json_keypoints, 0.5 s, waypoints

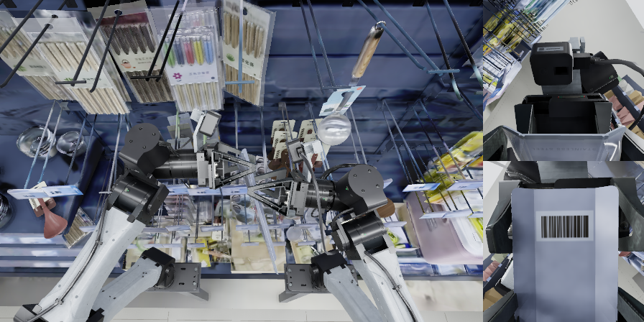R 117 -26 1223, 10 99 6, 65 -2 -76, 62. L 153 -12 1250, 1 -100 3, -66 2 75, 73. Camera -102 -6 1707, 49 1 -87, 1 -100 -1
{"right": {"points": [105.4, -145.0, 1216.1, 90.5, -25.0, 1254.3, 143.6, -26.6, 1192.0]}, "left": {"points": [152.6, 107.6, 1246.7, 122.4, -11.6, 1284.9, 184.1, -13.1, 1215.0]}}

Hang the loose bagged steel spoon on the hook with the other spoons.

{"right": {"points": [105.7, -144.9, 1215.1, 92.9, -24.9, 1251.4, 142.7, -26.6, 1192.3]}, "left": {"points": [152.4, 107.6, 1247.2, 128.0, -11.6, 1278.3, 177.2, -13.1, 1223.2]}}
